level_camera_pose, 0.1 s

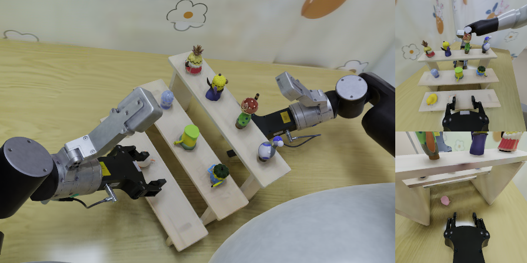R 222 666 447, -85 48 -21, -24 -1 97, 51. L 50 596 318, 67 60 44, 55 0 -83, 50. Camera 701, 18 81 56, 98 -22 0
R556667362415548479476499597051 L512649329567560544555500417050

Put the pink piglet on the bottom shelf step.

R556667362415548479476500597051 L519650327565562543555500417051
